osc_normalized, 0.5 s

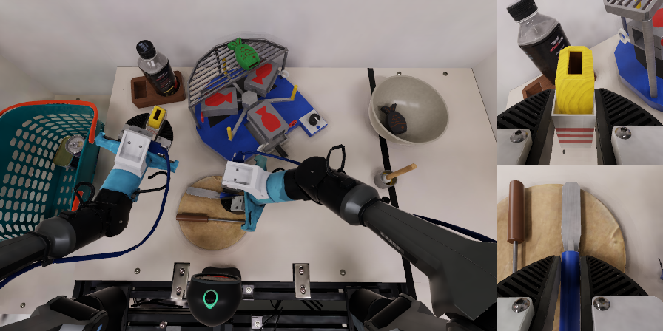R 240 26 36, 2 68 -74, 98 -17 -12, 16. L 402 198 97, 94 -14 -30, -26 -88 -39, 30. Camera 145 -25 588, 30 0 -95, 1 -100 0

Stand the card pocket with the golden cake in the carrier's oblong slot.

[-0.002, 0.000, 0.001, -0.002, 0.004, 0.008, 0.31, 0.122, 0.090, -0.006, -0.437, 0.112, 0.320, 0.48]
